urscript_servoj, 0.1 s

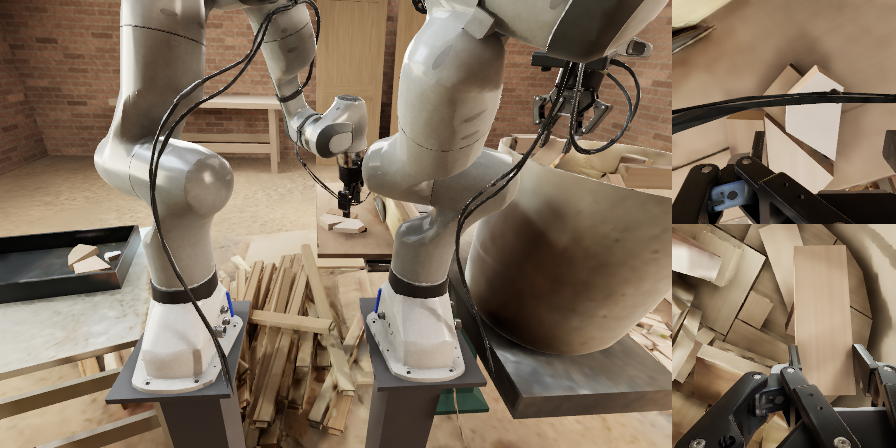R joints -23 -49 -32 -141 -23 94 18, 131 -526 434, -2 4 -100, 87 50 0, 42. L joints -34 14 -8 -138 15 163 -116, 404 -142 156, 18 -10 -98, -86 46 -20, 84. Camera -534 -7 599, 88 -8 -46, -7 -100 4
servoj([-0.4080, -0.8507, -0.5502, -2.4675, -0.3936, 1.6319, 0.3226]) # right
rq_move(133) # right
servoj([-0.5959, 0.2393, -0.1378, -2.4114, 0.2664, 2.8435, -2.0317]) # left
rq_move(9) # left

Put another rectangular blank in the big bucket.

servoj([-0.4184, -0.8516, -0.5670, -2.5173, -0.4092, 1.6839, 0.3210]) # right
rq_move(248) # right
servoj([-0.6125, 0.2946, -0.1143, -2.3925, 0.2974, 2.8797, -2.0565]) # left
rq_move(35) # left
